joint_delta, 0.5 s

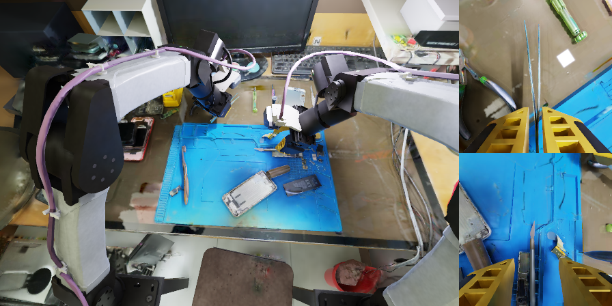R joints 13 112 79 -44 -33 -79, 374 -91 65, 6 57 -82, 99 6 12, 42. L joints -20 128 103 -43 7 11, 479 71 48, 31 -24 -92, -55 -83 3, 8. Camera 59 3 546, 48 6 -87, 7 -100 -3

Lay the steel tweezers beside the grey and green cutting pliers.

R500500500500500500499 L477631712440370232496
